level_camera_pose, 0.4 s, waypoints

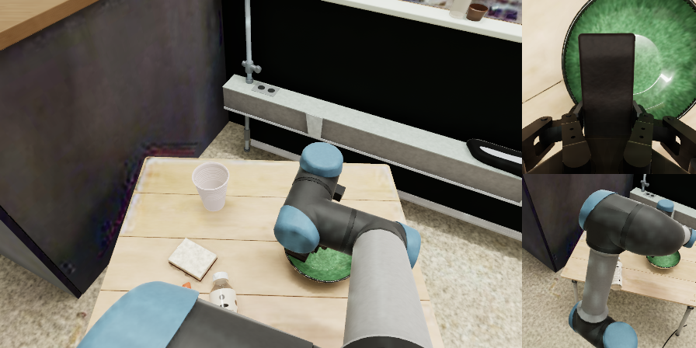R 120 728 423, 0 100 -1, 86 0 -50, 48. Camera 822, 2 75 66, 100 -2 0
R530682356500600499586500450048

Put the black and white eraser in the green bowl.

R549683354500600500591500459008
